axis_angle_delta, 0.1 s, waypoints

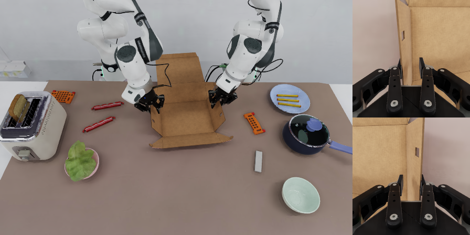R 432 -121 76, -1 22 -97, 12 -97 -22, 32. L 396 167 80, 3 -22 -97, 9 -97 22, 33. Camera 1052 -32 900, -58 1 -81, 0 100 2

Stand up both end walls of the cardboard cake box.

right position: -0.7 4.4 1.5; rotation: -1.00 -0.08 -0.04 11.0; gripper: 3.2
left position: 0.3 -4.0 1.3; rotation: 0.99 0.15 0.09 10.7; gripper: 3.2
